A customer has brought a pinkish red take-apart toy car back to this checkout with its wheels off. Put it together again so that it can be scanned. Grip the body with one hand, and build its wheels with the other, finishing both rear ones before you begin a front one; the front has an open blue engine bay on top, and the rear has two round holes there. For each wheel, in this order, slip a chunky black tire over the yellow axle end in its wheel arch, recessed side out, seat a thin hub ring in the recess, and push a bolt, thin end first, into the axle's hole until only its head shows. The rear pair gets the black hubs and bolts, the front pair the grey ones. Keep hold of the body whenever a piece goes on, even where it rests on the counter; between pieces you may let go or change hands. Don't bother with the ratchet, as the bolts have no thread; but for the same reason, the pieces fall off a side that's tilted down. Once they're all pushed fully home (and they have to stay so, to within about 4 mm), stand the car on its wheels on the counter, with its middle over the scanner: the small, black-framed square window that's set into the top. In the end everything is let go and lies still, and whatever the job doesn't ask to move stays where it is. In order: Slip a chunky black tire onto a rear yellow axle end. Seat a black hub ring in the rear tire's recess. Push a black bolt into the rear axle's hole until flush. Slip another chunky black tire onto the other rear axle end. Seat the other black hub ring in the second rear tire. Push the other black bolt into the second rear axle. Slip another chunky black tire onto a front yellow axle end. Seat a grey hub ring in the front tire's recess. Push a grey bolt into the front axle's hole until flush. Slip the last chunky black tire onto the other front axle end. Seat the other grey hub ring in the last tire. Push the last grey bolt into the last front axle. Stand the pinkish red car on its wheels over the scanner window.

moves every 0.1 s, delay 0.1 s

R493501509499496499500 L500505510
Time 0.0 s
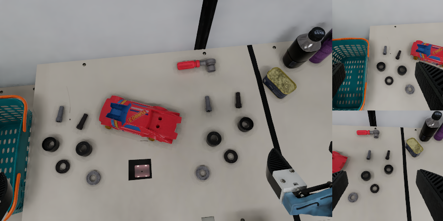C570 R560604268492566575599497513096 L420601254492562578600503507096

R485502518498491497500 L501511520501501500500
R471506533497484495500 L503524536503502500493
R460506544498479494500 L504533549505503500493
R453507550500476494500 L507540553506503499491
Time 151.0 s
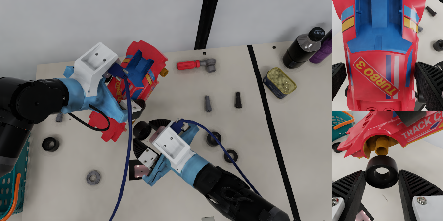C570 R484641285433548557564500577045 L475627307540580544576497435094

R496485502503499503490 L498504502
R497486501503499503490 L500504501
R497485501503500503490 L500504500
R497485501503500503490 L500504500
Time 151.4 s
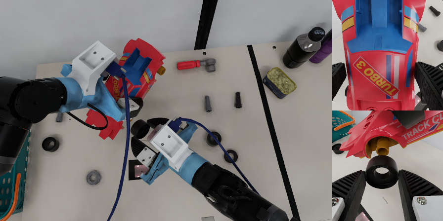C570 R484641285433548557564500577045 L474627308539581544576499435094

R498486501503500503490 L501503500
R499489501502500503490 L500503500
R499491500
R499493500
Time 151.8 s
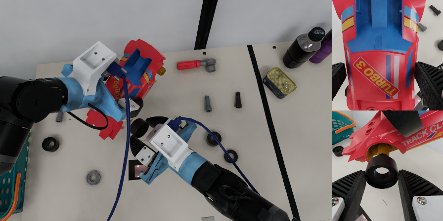C570 R483639285432546557564500577045 L474628308539581544576499435094

R499495500
R499497500
hold
hold
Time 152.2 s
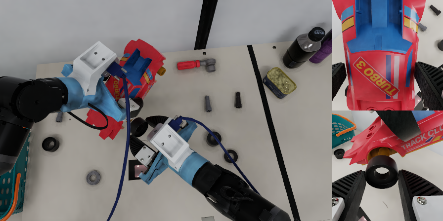C570 R483638286431545558564500577045 L474628308539581544576499435094

hold
hold
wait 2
R500501501
R499502501
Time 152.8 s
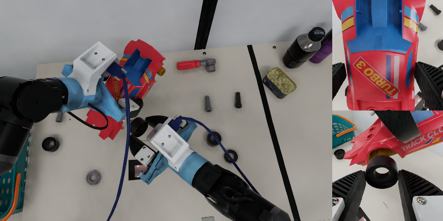C570 R483637286431544558564500577045 L474628308539581544576499435094

R499503502
R499504502
R499506502
R499507503
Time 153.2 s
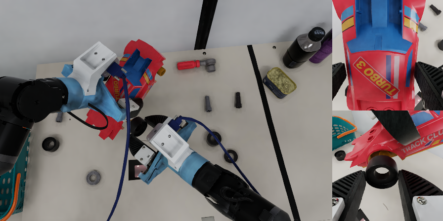C570 R483637286431543558564500577045 L474628308539581544576499435094

R499509503
R498509503
R498508504
R497507504
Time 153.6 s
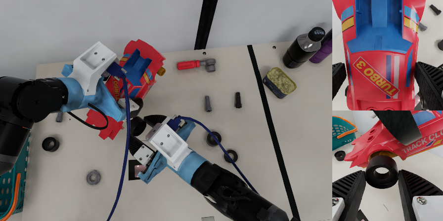C570 R482638286431543558564500577045 L474628308539581544576499435094

R497506505
R497505505
R497504504
R497503504
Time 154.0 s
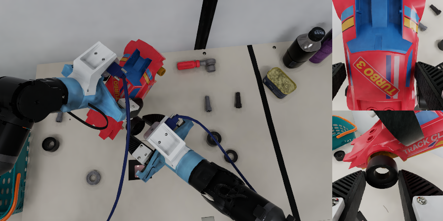C570 R481638287431543557564500577045 L474628308539581544576499435094

R498502504
R499502504
R499503503500501499490
R499504503500501500490
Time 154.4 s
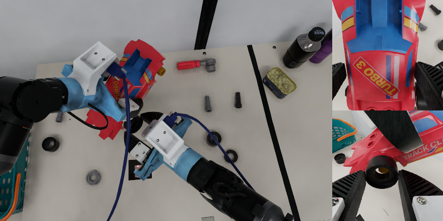C570 R480636288430542558564499577045 L474628308539581544576499435094

R499505503
R499504503500501501490
R498506503501501501490
R498508503
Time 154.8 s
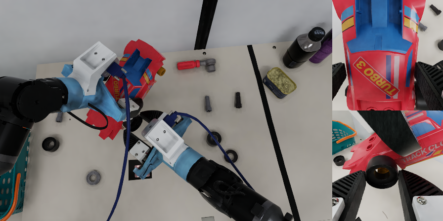C570 R480635289430539559564499577045 L474628308539581544576499435094

R500512502
R501515500
R502517500499501500490 L502500499
R502519499 L502500499
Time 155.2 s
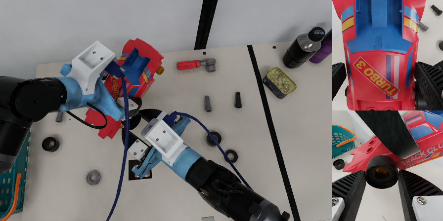C570 R479635289429537560564499577045 L473628308539581544576499435094

R501518500501502502490 L502500499
R500517501502502503490 L502500499
R499514503504502504490 L502499499
R498513503504501504490 L502499499
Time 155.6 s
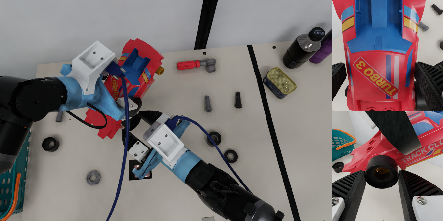C570 R478636289428530562565500576045 L473628309538581544576499435094

R499512503502501502490 L502499498
R500511502 L503498498
R501511501 L503498498
R501511501 L503498497
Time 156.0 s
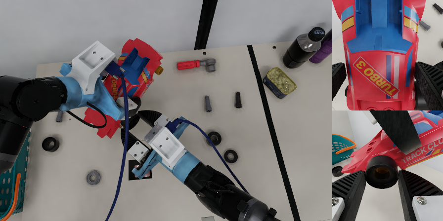C570 R478637290427526563566499576045 L472628309538581545576500435094

R501511501 L503499497
R501510501 L503499498
R502509501 L503499498
R502506500 L503499497
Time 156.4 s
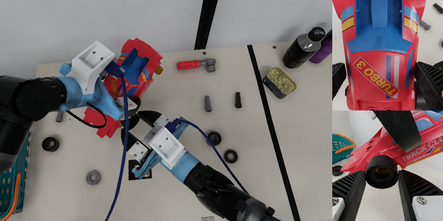C570 R478638290427526563566499576045 L472628309538581545576500435094

R501505500 L503499498
R501505500 L503499498
R501504500 L503499498
R500504499 L502499498
R500504499 L502499498
R500503500 L502499498
R500501500 L502499498
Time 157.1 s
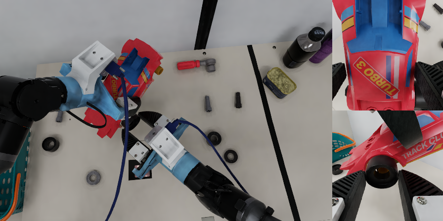C570 R478640290428528563566499575045 L472628309538581544576500435094

L502499499
L501499499
R500497501
R500495501
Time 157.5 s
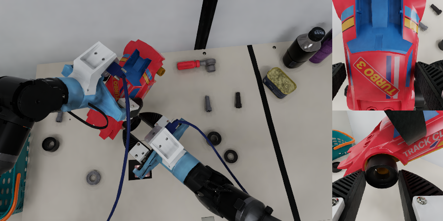C570 R478641290428529563566500575045 L475628307540581542575497434094

R499494500 L492499506502498502490
R499495500 L492499506502498502490
R501498499504501505490 L493499506502498501490
R503501499508502508490 L494499505
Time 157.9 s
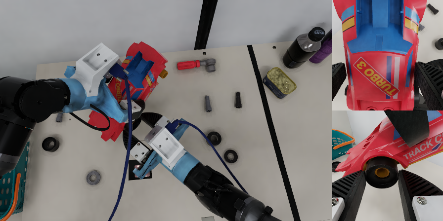C570 R478641290428528563566500575045 L475628307540581542575497434094

R501501501510502510490 L494499505
R499501503510501510490 L494500505
R500501502506501507490 L495501504
R501501501502500504490 L498501503
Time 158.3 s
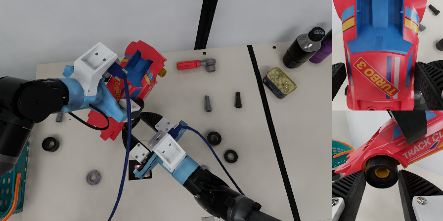C570 R478641291427514567567498574045 L474628308539581543576498435094

R501501499500500502514
R501501498500500501511
R501501498500500500508
R502501498
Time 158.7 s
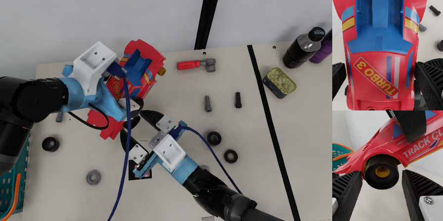C570 R477641291427513567567499574055 L474628308539581544576498435094

R502501499
R502500499
R506499495
R510499491
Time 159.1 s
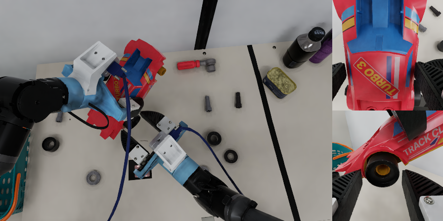C570 R478642290427514567567499574055 L474628308540581544576498435094

R513497487
R514495486
R509495491
R505496496
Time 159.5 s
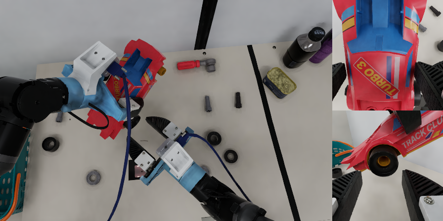C570 R482642286427514567567499574055 L474628308539581544576498435094

R501496499
R501496499
R500496499
R500496499
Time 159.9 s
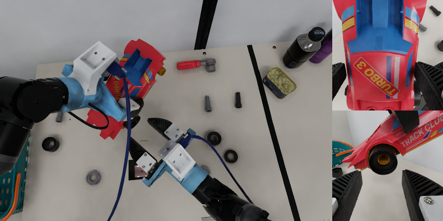C570 R483642286427514567567499574055 L474628308539581544576498435094

R500497500
R500498500
hold
hold
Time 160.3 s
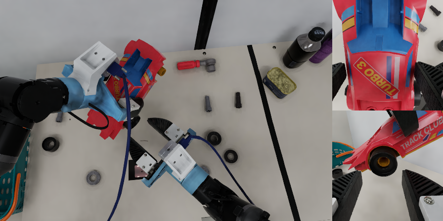C570 R483641286427513567567499574055 L474628308539581544576498435094

hold
hold
R507502493
R515504487
R523518494493502495500
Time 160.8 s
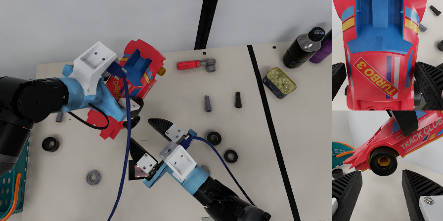C570 R484641284427513567567499574055 L474628308539581544576498435094

R527532506487505489500
R531543514480508484500
R535550515476508480500
R538549517472509478500
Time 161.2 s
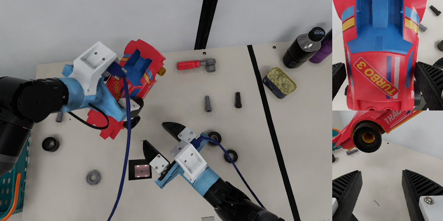C570 R495652286435535568573501569055 L474628308539581544576498435094

R540547519470511477500
R547542514468512477500
R553538507467512477500
R559533496465513478500
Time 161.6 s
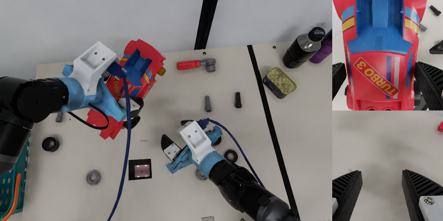C570 R509664292456569558581503558055 L474628308539581544576498435094

R563527489464514479500
R567518480464514480500
R569511473464514481500
R564507469467514483500
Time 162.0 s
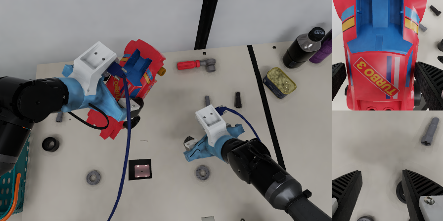C570 R528669288480593532590504543055 L474628308539581544576498435094

R559506468469513484500
R552507469473511486500
R546507470476511488500
R531513479483507492500
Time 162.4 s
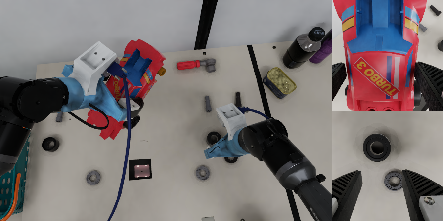C570 R544670279497600506595501532055 L474628308539581544576498435094

R518519488490504495500
R509515495495502497500
R507511496497502497500
R507506497497502498500
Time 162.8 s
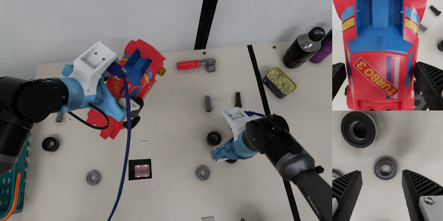C570 R547673277499600499596501529055 L474628308539581544576498435094

R506505497498501498500
R506505496497501498500
R506505496497501498500
R505504497498501498500
R504502497
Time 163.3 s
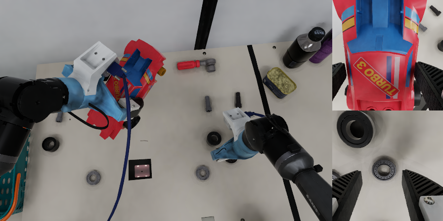C570 R548674277501600498596500528055 L474628308539581544576498435094

R502501498
hold
hold
hold
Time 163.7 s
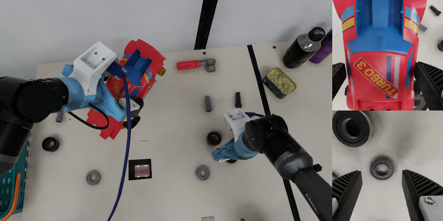C570 R549675277501600498596499528055 L474628308539581544576498435094

hold
R500507499
R499514498
R499517497
R498515500
R498510502
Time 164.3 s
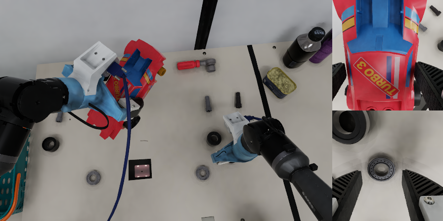C570 R549679275502600496596499527055 L474628308539581544576498435094

R498507503
R498504503
R498502503
R498501502
